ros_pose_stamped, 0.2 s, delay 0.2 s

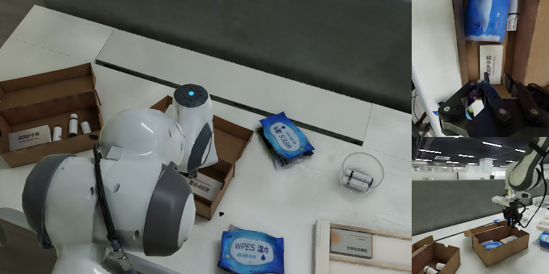R 503 55 130, 0 0 -100, 99 -14 0, 29. Camera -11 -160 1253, 47 17 -86, 34 -94 0
pose: {position: {x: 0.5029, y: 0.0547, z: 0.1301}, orientation: {x: 0.756, y: 0.655, z: 0.000, w: 0.003}}
gripper: {position: 0.0292}

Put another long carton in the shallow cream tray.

pose: {position: {x: 0.5032, y: 0.0523, z: 0.1098}, orientation: {x: 0.752, y: 0.659, z: -0.003, w: -0.002}}
gripper: {position: 0.0517}
